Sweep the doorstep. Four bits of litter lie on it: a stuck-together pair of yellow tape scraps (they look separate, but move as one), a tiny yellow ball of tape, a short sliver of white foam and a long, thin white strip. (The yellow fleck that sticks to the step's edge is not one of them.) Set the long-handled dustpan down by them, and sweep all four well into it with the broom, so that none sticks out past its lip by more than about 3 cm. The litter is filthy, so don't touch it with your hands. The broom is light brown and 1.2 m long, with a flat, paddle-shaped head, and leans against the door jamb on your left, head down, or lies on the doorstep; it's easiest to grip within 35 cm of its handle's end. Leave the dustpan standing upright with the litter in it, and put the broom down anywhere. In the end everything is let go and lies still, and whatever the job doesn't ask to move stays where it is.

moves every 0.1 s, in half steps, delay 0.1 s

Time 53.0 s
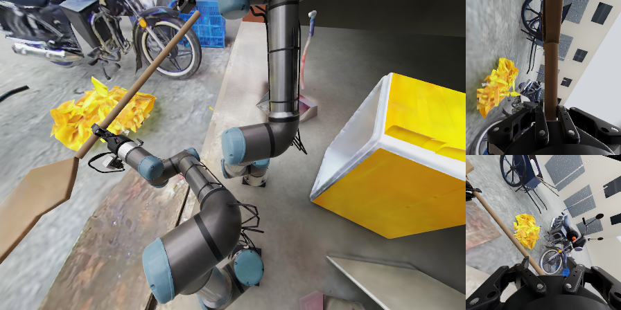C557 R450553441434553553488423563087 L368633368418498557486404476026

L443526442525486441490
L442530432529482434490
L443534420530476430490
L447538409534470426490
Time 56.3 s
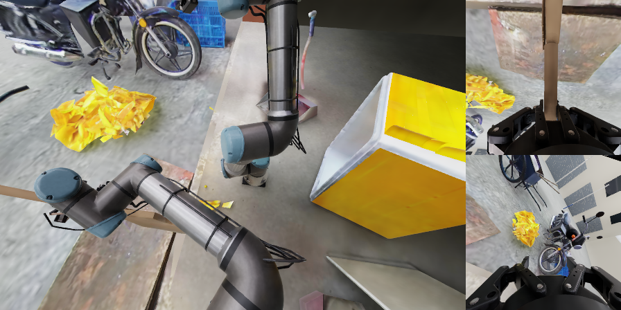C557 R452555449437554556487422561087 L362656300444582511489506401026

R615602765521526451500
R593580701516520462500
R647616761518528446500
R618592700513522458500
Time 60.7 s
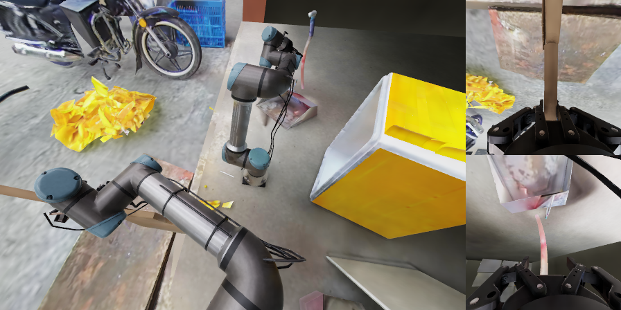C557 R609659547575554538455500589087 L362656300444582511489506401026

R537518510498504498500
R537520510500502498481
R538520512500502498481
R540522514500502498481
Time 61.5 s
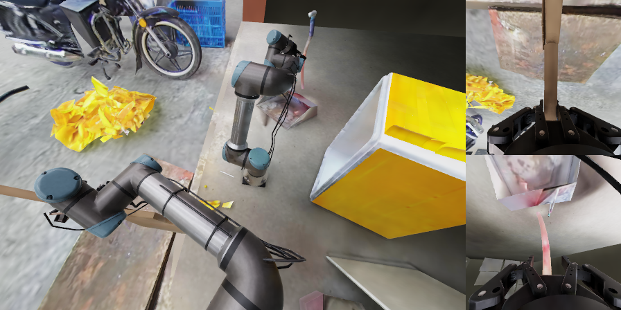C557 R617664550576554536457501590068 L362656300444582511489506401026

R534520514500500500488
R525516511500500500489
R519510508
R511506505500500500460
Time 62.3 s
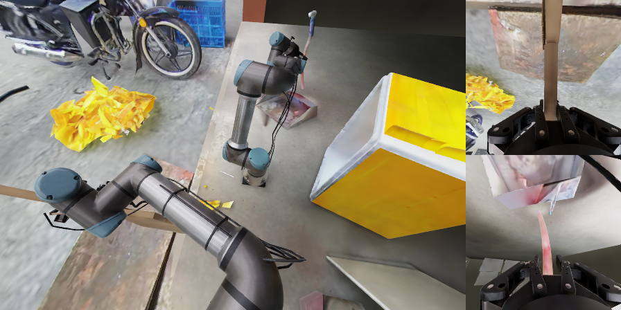C557 R622667552577554535457502590037 L362656300444582511489506401026

R502498500500500500469
R500500500500500500478
R500500500500500500478
R500498500500500500478
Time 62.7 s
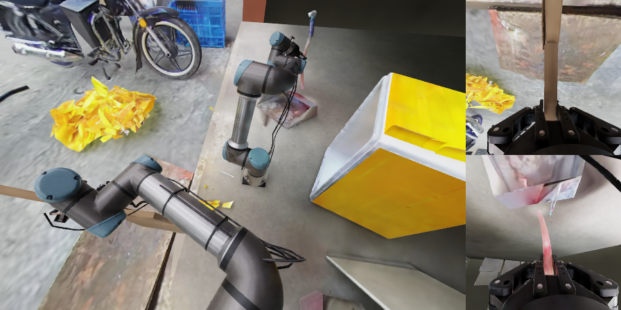C557 R622667552577554535457502590022 L362656300444582511489506401026

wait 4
R500488500
R500478500
R499454490
R496430480
R495426474
R495432472
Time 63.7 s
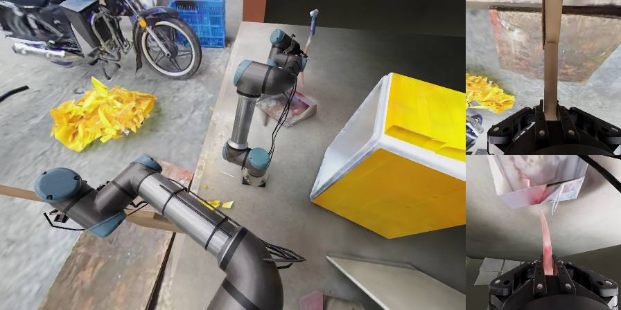C557 R622664551576554535457502590021 L362656300444582511489506401026

R497450478
R498468486
R499480492
R500488496
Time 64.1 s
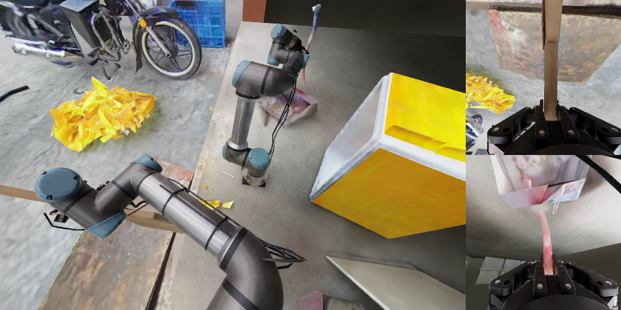C557 R622658549577554535457502590021 L362656300444582511489506401026

R500492496
R500494498
R500494498
hold
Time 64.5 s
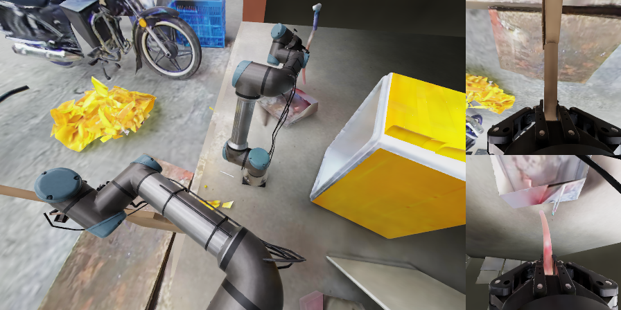C557 R622656548577554535457502590021 L362656300444582511489506401026

hold
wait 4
R482500502
R430496502500492500490
R351488501500484502490
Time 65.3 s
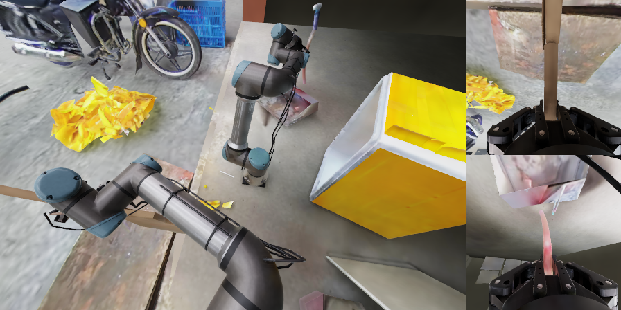C557 R622656548577554535457502590021 L362656300444582511489506401026

R259482491498474502490
R287486490498476502490
R225482469496470502490
R291488470498476502490
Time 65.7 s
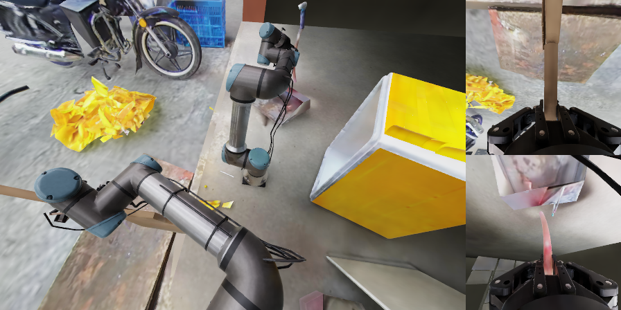C557 R600654548573554542450502586021 L362656300444582511489506401026

R227488441496468502490
R291492448498474502490
R226494411496466502490
R288496424496472500490
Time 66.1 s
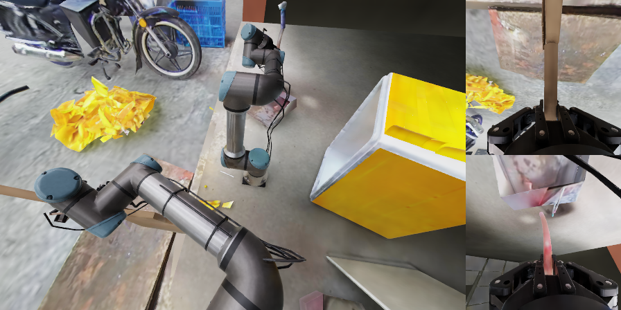C557 R570652543567556549440502580021 L362656300444582511489506401026

R233500380496464500490
R295502401496472500490
R252508353496462500490
R315508380498472500490
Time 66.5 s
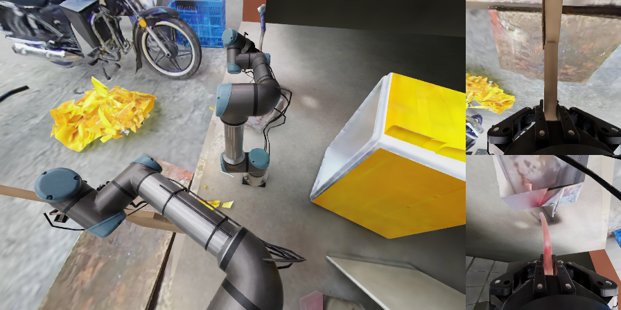C557 R541651532560557557430503571021 L362656300444582511489506401026

R282514334496462498490
R340512369498472498490
R319520327496464498490
R318528299496460498490
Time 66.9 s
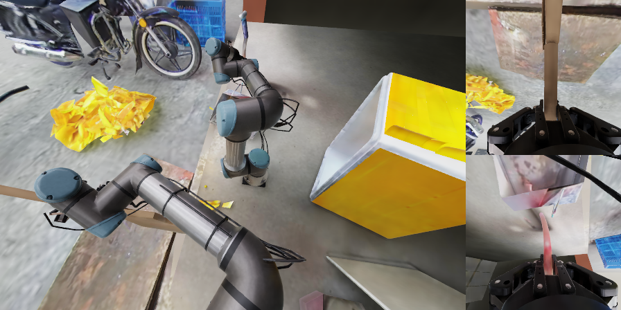C557 R517652515551557564420503560021 L362656300444582511489506401026

R356526333498466498490
R364532318498464498490
R387534324498466498490
R404536334498468496490
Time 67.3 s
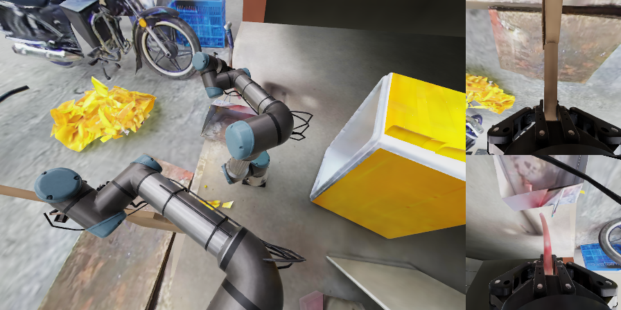C557 R497655493541558571412504548021 L362656300444582511489506401026

R428530365498474498490
R455524409500482498490
R476516446500490498490
R489510471
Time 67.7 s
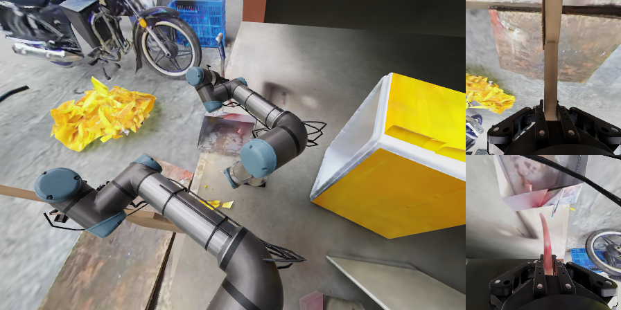C557 R488658477533558575407505537021 L362656300444582511489506401026

R494506487
R497504492
R498504496
hold
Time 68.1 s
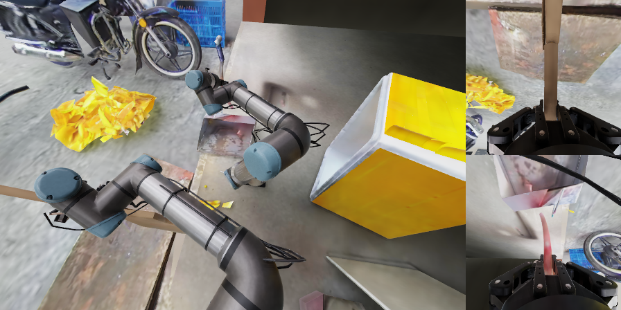C557 R487659474532558575407505536021 L362656300444582511489506401026

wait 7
R502502502
R502506502
R500512500
R500516500
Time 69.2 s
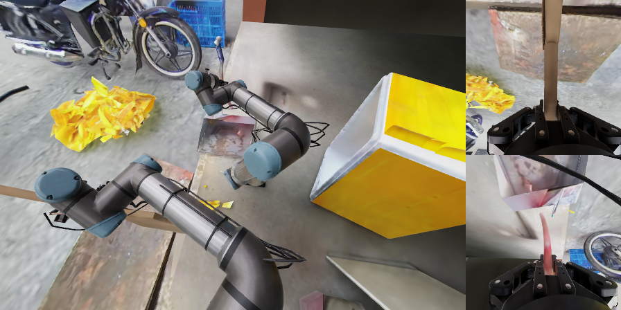C557 R487660474533558575407506536021 L362656300444582511489506401026

R500516500
R500516500
R500514500
R500510500
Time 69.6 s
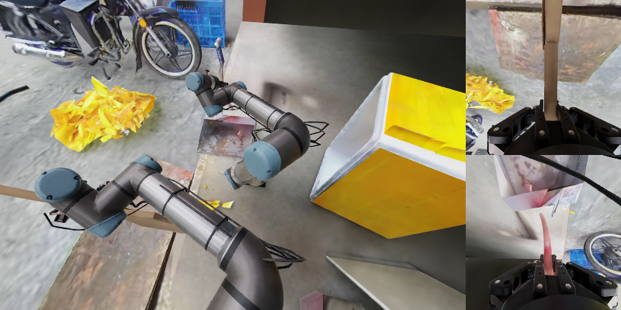C557 R487661474533558575407506536021 L362656300444582511489506401026

R500510500
R500510500
R500510500
R500510500
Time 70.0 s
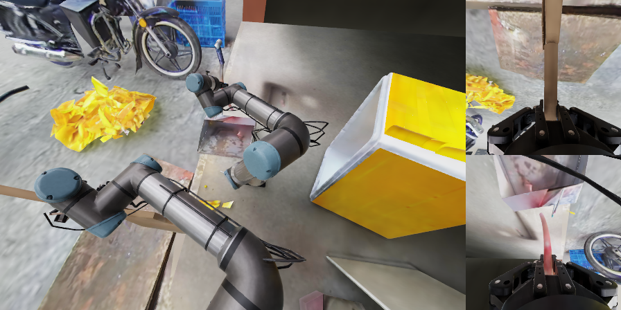C557 R487663474533558575407506536021 L362656300444582511489506401026

R500510500
R498510498
R498510498
R498510498
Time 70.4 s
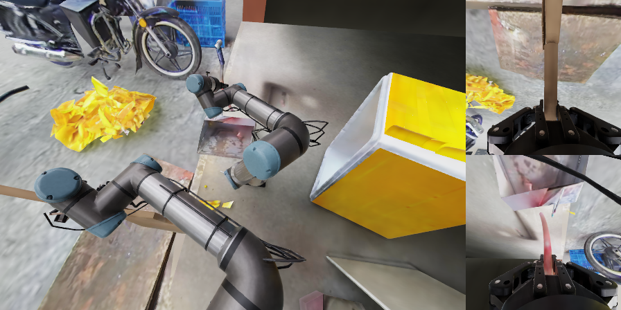C557 R487663474533558575407506536021 L362656300444582511489506401026

R498510498
R498510498
R500510500
R500510500
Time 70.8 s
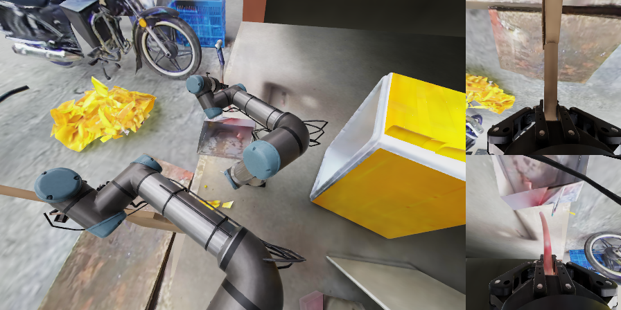C557 R487664474533558575407506536021 L362656300444582511489506401026

R500512500
R500512498
R500510498
R500510498
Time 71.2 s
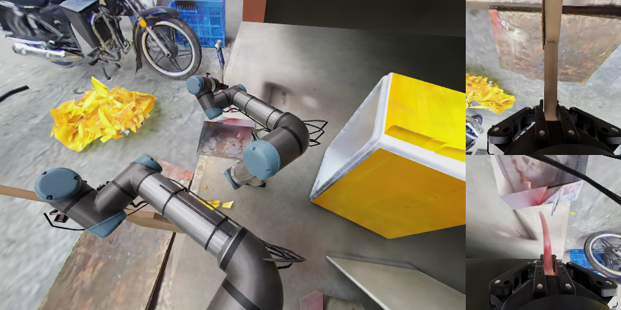C557 R487664474532557575407505536021 L362656300444582511489506401026

R500510498
R500510498
R500510498
R500510498
R500510498
R500510498
R500510498498498500540
R500510498498498500540
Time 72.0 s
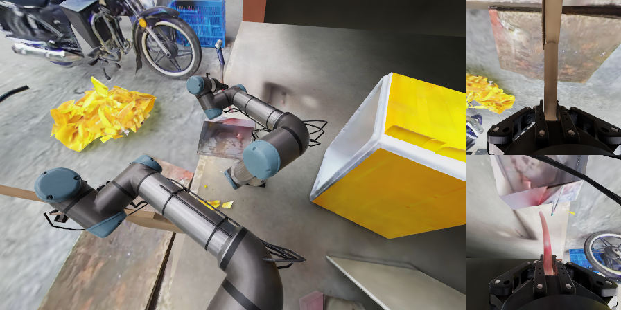C557 R487664474532557576407505536021 L362656300444582511489506401026

R500510498498498500540
R500510498498500498540
R500504500498500500532
R498504500498500500518
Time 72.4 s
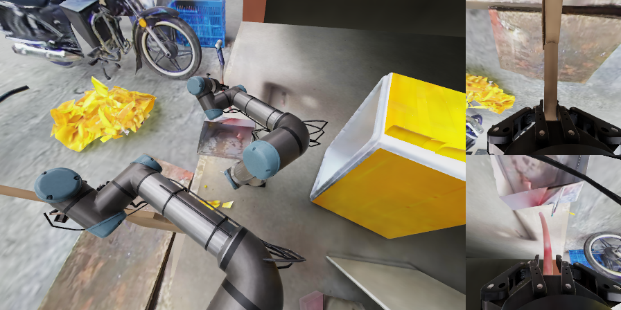C557 R487665474532557575407505536050 L362656300444582511489506401026

R498502500
R498502500
hold
hold
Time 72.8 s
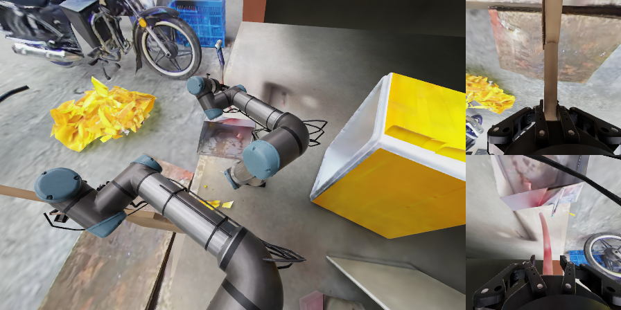C557 R487666474532558575407506535061 L362656300444582511489506401026

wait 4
R497490492
R494482483
R483458460502500500510
R475438438502500500510
R464412414500500500517
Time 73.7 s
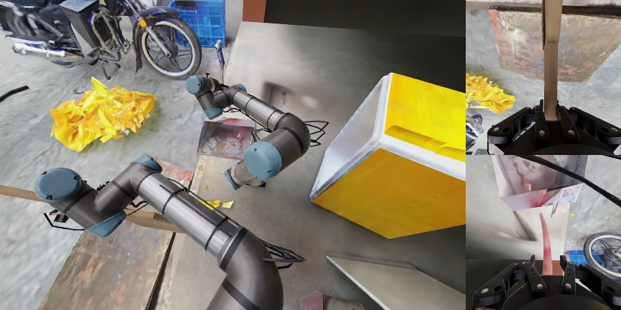C557 R486664472532558575407505536061 L362656300444582511489506401026

R457392392500500500517
R460382376494498501514
R470406399494498501512
R478404392490494501506
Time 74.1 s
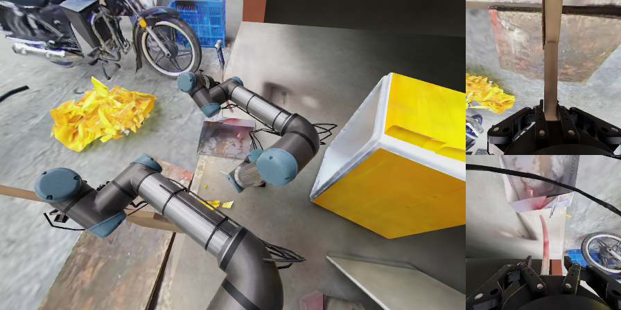C557 R481654462532558575407505536077 L362656300444582511489506401026

R486406381482492502509
R492400364476488505505
R501396349468486506500
R504420379472488505500
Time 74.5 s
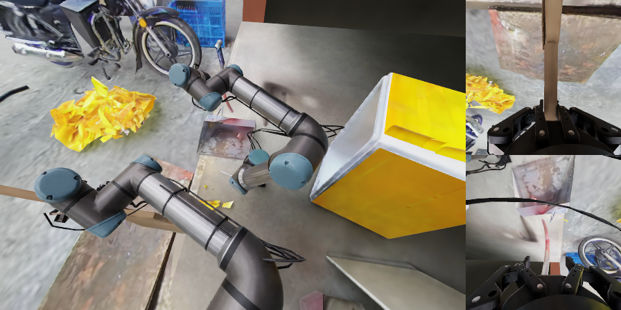C557 R478641447529564571406507532085 L362656300444582511489506401026

R509420372468486506500
R513420368467484508500
R513412354461482509500
R516406341459482509500
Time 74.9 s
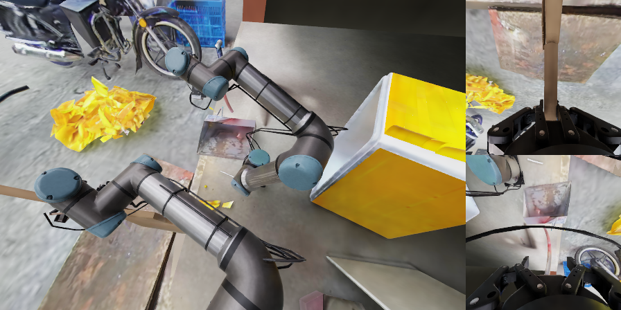C557 R479631431523573564404508525087 L362656300444582511489506401026

R514426376467486508500
R513424372466486506500
R513422368464484506500
R513414354461482509500
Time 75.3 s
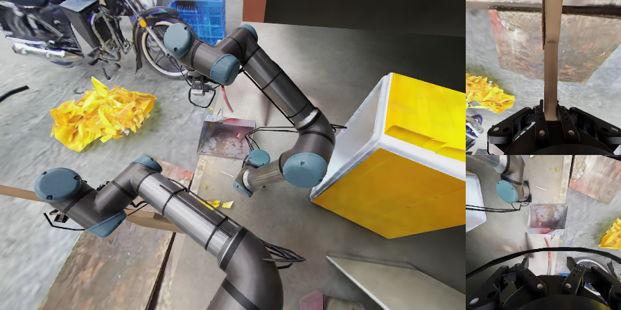C557 R480620414516583553402508518087 L362656300444582511489506401026

R513412352461482509500
R514414356461482509500
R513430382468486506500
R510446408474490505500
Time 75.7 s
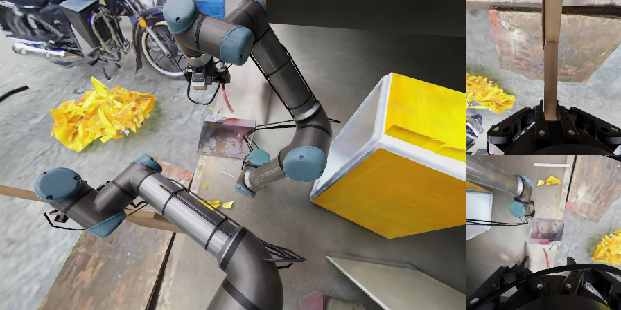C557 R481611399510590542401507510087 L362656300444582511489506401026

R507466439484494502500
R504480463490496501500
R502490480494498501500
R501496490
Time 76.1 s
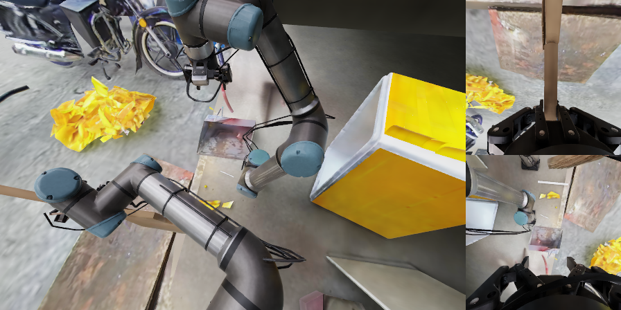C557 R483605389507594533400506506087 L362656300444582511489506401026

R502498496
hold
hold
hold
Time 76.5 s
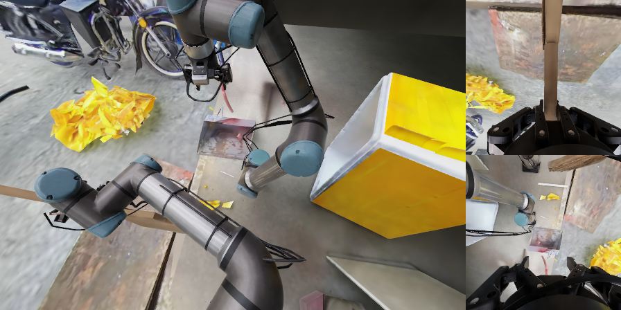C557 R483604388507595532400506505087 L362656300444582511489506401026

hold
L500506500
L500512500
L500524502
L500534502
L500542502
L500548502
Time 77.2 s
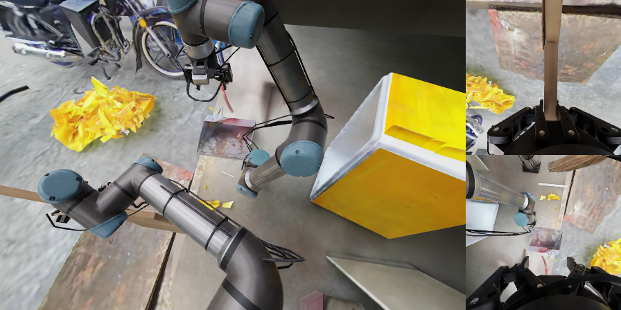C557 R483604388507595531400506505087 L362658300444582511489506401026

L500550502500500502490
L500552504
L500552504
L500540504
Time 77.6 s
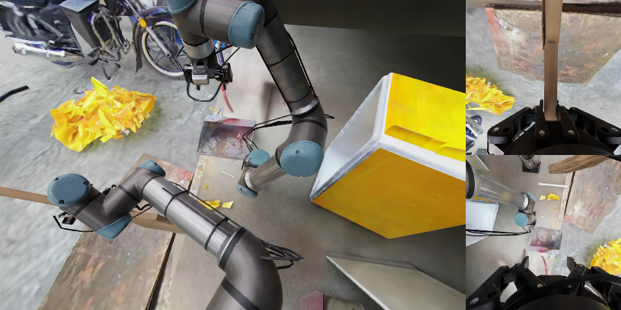C557 R483604388507595531400506505087 L362664300443582511489506401026

L500540502
L500542502
L500546502500500502490
L500548504
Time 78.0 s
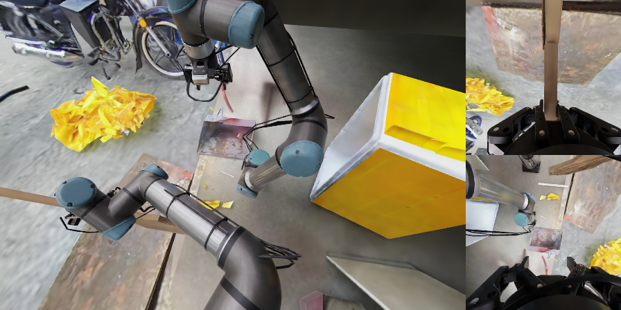C557 R483604388507595532400506505087 L362668300443581511489506401026

L500538504
L500538504
L500540502
L500544502500500502490
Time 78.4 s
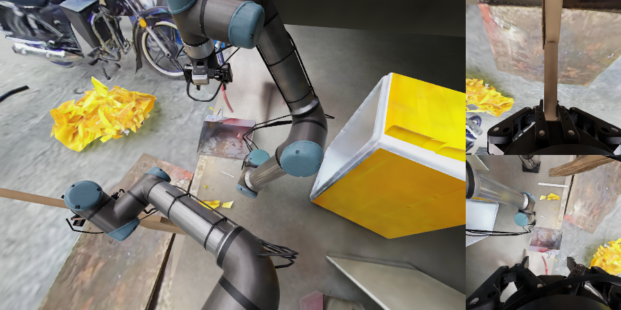C557 R483604388507595532400506505087 L362673300442581511489506401026

L500548502
L500550504
L500552504
L500552504500500502490
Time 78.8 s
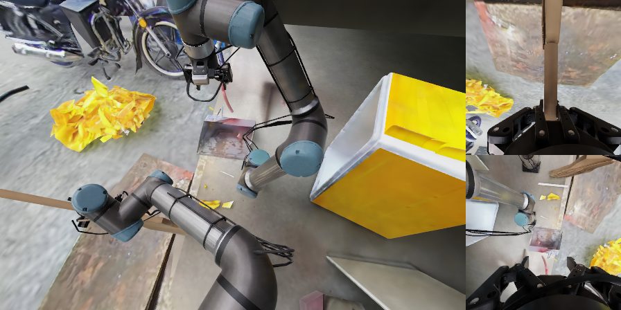C557 R483604388507595532400506505087 L362678300442581511489506401026

L500552504
L502544514
L505536524500500502490
L506528536
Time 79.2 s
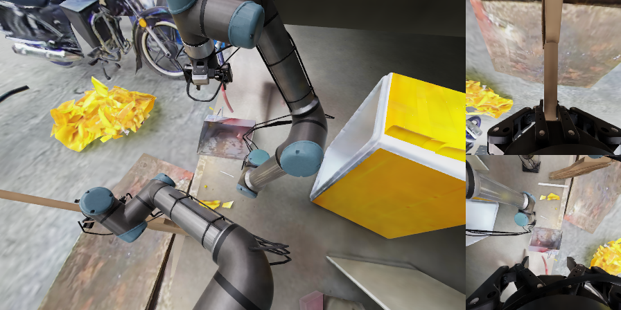C557 R483604388507595532400506505087 L362684301441580512489506401026

L506522536500500502490
L507516541
L507510543500500502490
L507508545
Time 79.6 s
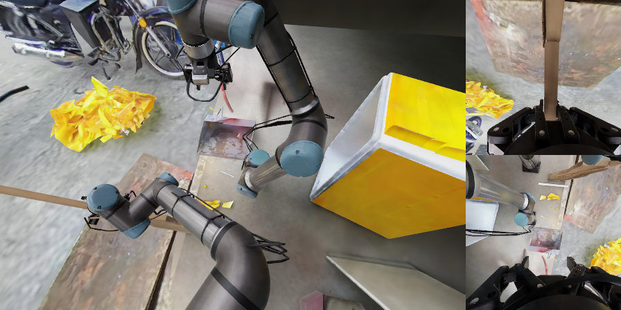C557 R483604388507595532400506505087 L362687305441580512489506401026

L507504547500502502490
L508504549
L506502552500502502490
L506500552500502504490
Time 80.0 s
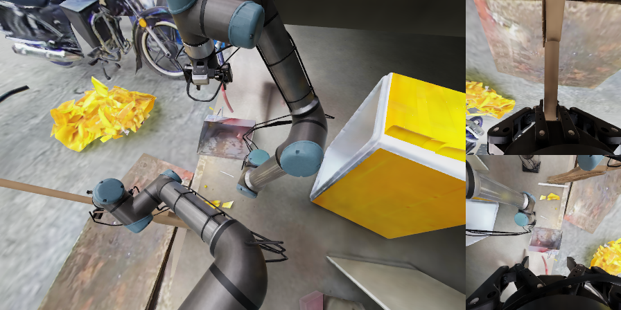C557 R483604388507595532400506505087 L363688311440579512488506401026

L506500552
L506500552500504502490
L506500552
L506500552500504502490
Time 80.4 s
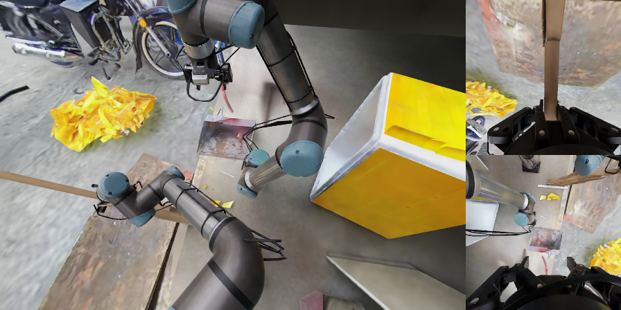C557 R483604388507595531400506505087 L364688317439578513487506401026

L506500552
L506500552
L506500552
L506500552500502502490
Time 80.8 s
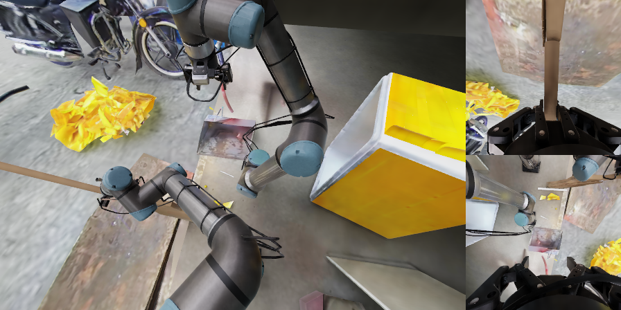C557 R483604388507595531400506505087 L365688322439578513486506401026

L506502552
L506502552
L506502552500502502490
L508502551
